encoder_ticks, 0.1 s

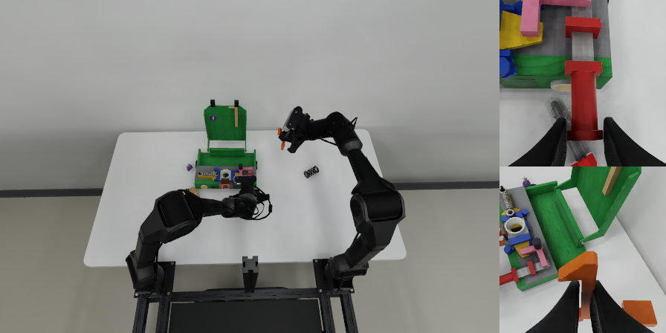R joints 7 99 -83 42 55 -79, 412 -137 269, 37 60 -71, 90 -42 11, 7. L joints -62 119 -65 61 34 -113, 291 -24 55, 57 -7 -82, -1 -100 9, 24. Camera -126 -9 991, 50 -1 -87, -2 -100 1
2127,3174,1106,2529,2676,1151,7,1338,3400,1304,2744,2440,763,24

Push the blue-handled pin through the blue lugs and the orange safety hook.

2127,3174,1106,2529,2676,1151,0,1341,3421,1253,2709,2456,790,0
